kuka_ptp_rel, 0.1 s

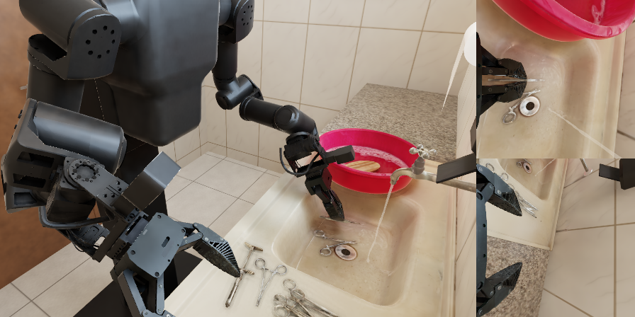R joints 19 -7 -28 -152 16 72 57, 372 -335 306, 77 22 -60, 25 -97 -2, 95. L joints 11 23 -9 -113 53 50 43, 395 240 57, 56 9 -83, 15 -99 0, 5. Camera 496 -549 675, -44 75 -49, 86 50 0

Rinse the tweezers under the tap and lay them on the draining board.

L: PTP_REL {A1 -0.90, A2 0.63, A3 -1.54, A4 -0.22, A5 -1.63, A6 -0.05, A7 -0.85}
L: GRIP(0.0)
